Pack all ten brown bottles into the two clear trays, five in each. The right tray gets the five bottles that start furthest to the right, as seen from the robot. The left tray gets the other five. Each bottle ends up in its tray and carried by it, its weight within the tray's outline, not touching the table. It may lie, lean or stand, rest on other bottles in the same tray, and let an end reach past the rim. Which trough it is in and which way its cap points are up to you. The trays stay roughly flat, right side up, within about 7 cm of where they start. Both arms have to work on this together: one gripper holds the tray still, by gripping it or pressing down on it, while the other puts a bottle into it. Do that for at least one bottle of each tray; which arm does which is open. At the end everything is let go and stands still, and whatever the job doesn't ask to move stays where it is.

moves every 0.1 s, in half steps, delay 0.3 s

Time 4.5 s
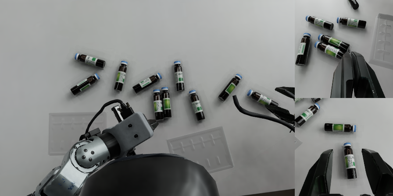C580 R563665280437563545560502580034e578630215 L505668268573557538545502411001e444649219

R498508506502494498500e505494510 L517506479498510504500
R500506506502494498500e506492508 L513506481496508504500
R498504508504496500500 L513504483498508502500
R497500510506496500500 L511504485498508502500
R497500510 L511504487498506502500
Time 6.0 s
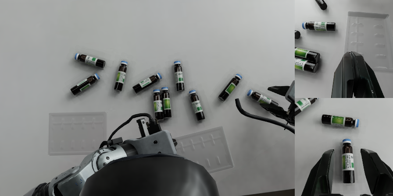C580 R562672282434565539552502585033e578632220 L514670258576561523528500404000e445650225

R500496508 L502504494
R500494508504498500500 L502506494
R500494508 L504506494498502502500
R498496508 L504504494e499498510
R500496508 L504504494498502502500
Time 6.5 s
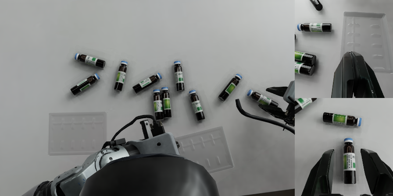C580 R562673281434565538551502586033e579631221 L515670256576562520525501403000e446650226

R500496508504496500500 L502504492
R500494508 L500504496
R500494506 L498504498
R498494504
R498492506
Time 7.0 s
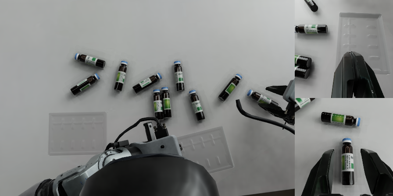C580 R562674282434565538551502586033e579631221 L517670255576562519523500403000e446650227

R498494506
R500494504
R500496502
R500496502
hold
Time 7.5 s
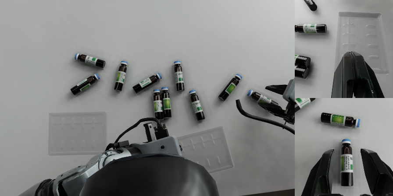C580 R562674283433564538550501586033e579631222 L517670255576562518523500403000e446650227

hold
hold
R504512498
R506522496
R508534492
R505528490
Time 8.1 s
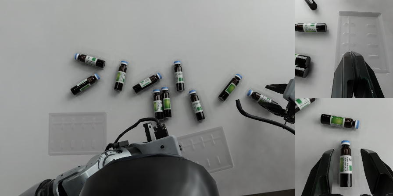C580 R561673283433564538550500587033e578631222 L517671255576562518524500403000e446650227

R502528492
R500530496
R498532496
R498530494
R498520494496500498475 Le495496510
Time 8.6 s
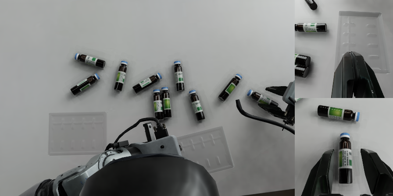C580 R563677283433563539550499586033e577633223 L517671255576562518524500403000e446650227

R498512496498500498475 Le495496510
R498506496498500500487
R498508494498500500490
R498506496498500500490
R498506496498500500490
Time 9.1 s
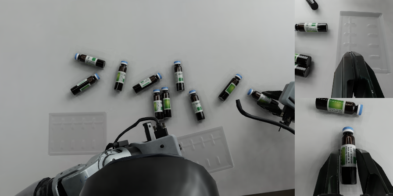C580 R563681282433564539550500587018e576635224 L516671255576562519524500403000e445649228

R498494494 L500502500
R498482496 L502502500500502500500
R498470498
R500460504 L502502498
R502468506 L500500498
R494474500504510502490 L502502498
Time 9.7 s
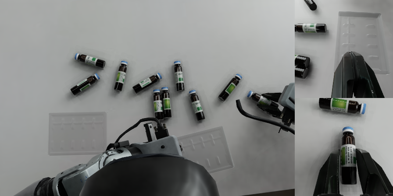C580 R562680281434565537550501587018e577634223 L517671255576562518523500403000e445649228

R488476493504520502490 L502506498
R483472489506526502490e505480446 L502508496
R482472497508520502490e502484460 L502506498
R480476497508520502490 L502508500500502502500e494494506
R480480495508522502490 L502510500e494494508
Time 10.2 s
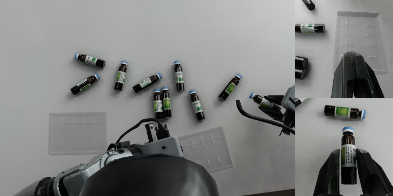C580 R562676279435565540554502584018e578632218 L517671254576562517523499403000e445649228

R477484485506524502490 L502512496
R481486489506522502490 L502512494
R479488487506520502490 L502512498
R481490485506520502490 L502516500
R479490481504522502490 L500518502
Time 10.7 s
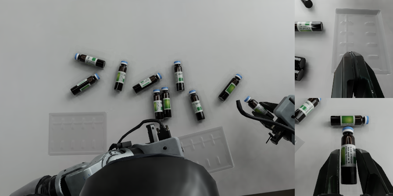C580 R558673276443563552568500574018e577629208 L518673254576563516522499402000e444649229

R477490481504522500490 L500518500
R483492489504514500490 L500512502
R483494487504514500490 L500508502
R481498481502516500490 L498506502
R475498475502518502490 L498508500
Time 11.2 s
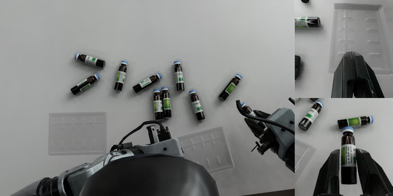C580 R553672272452560564580500560018e572629198 L518676253576563516522499402000e444648228

R473496476502518502490 L498508500
R477496481502514500490 L498506500
R475498479502514500490 L498506500
R475500479502514500490 L500506500
R475498479502514502490 L500506500
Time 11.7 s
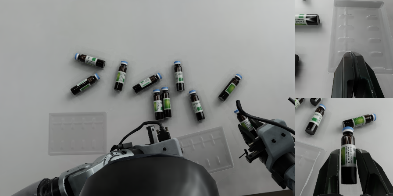C580 R550671268460559570587500550018e567628192 L518678254576563516522499402000e443648228

R475496483504512502490 L500506500
R477496483504510502490 L498506500e494494504
R477496483504510502490 L498506500e494494504
R481496487504506502490 L496506498
R481496489502506502490 L498506498
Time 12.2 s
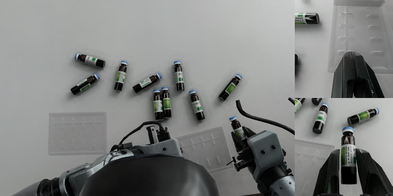C580 R546672264468559575592500539018e561626187 L518678254576562516522499402000e443648227

R482496491502506502490 L496508498
R481496487502508502490 L496508498
R483496487502506502490 L496508498
R483494489502506502490 L496510498
R482494493 L494510500
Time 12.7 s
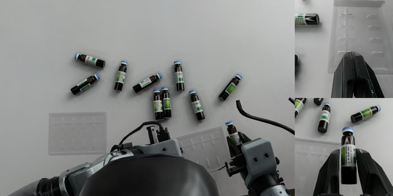C580 R544672261474558577595499533018e556625184 L518679254577562517522500402000e442647228

R482496493502504504490 L494510498
R484496493502504504490 L494510500
R486496491502506504490 L494510500
R487498489 L494510500
R487498489500504502490 L494508500
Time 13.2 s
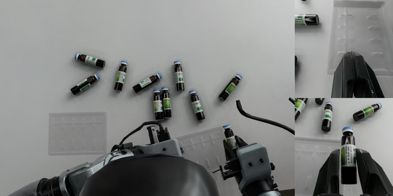C580 R542672260477557579596499529018e553624182 L518679254577561517521499402000e442647228

R486500491500504502490 L496508500
R486500491500506502490 L496508500
R484498491502506504490 L496508500
R485498489e496488494 L496506500
R485498489500504504490e498488494 L496508500
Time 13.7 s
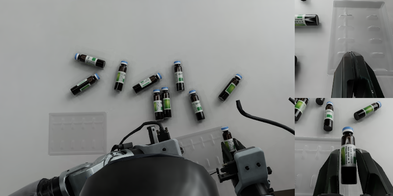C580 R541672258480556580597499525018e551622181 L518679254578561517521499402000e442647228

R486498491 L496508500
R490498493 L494508500
R490498495 L494508500
R492498496 L494508500
R490498495 L494508500
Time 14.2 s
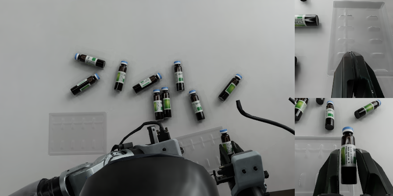C580 R540672257482556581597499522018e551621180 L518679254578560517521500402000e442647228

R492498496 L494508500
R492498498 L494508500
R496496500 L494508500
R498496502 L494508500
L494508500
